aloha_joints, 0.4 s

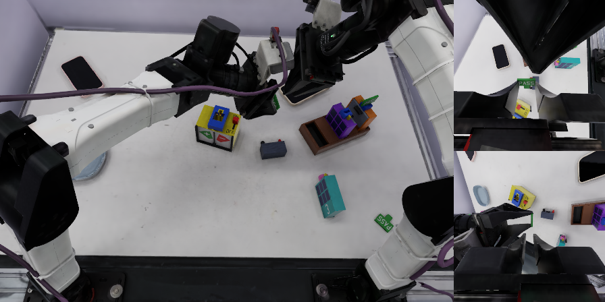R joints 15 108 119 -78 -21 13, 359 -135 249, 27 45 -85, 18 -89 -41, 20. L joints -38 112 93 -12 37 19, 366 -102 193, 17 -89 -43, -98 -19 0, 39. Camera -2 8 698, 44 -3 -90, 0 -100 3
[-0.671, 1.963, 1.622, -0.215, 0.637, 0.338, 0.41, 0.268, 1.886, 2.079, -1.355, -0.363, 0.231, 0.21]

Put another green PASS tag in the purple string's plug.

[-0.668, 1.948, 1.624, -0.233, 0.632, 0.338, 0.00, 0.266, 1.888, 2.076, -1.358, -0.361, 0.229, 0.20]
